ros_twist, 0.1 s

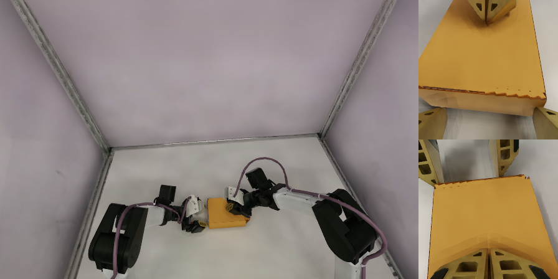R 347 -15 53, 9 74 -66, 99 -12 1, 0. L 335 86 27, 8 -86 -50, -100 -9 -1, 66. Camera -41 63 884, 68 -2 -73, -7 -100 -3

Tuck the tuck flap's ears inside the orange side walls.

right_twist: {linear: {x: -0.007, y: 0.000, z: 0.000}, angular: {x: 0.00, y: 0.00, z: 0.00}}
right_gripper: {position: 0.000}
left_twist: {linear: {x: 0.003, y: 0.037, z: 0.011}, angular: {x: 0.00, y: 0.00, z: 0.00}}
left_gripper: {position: 0.067}
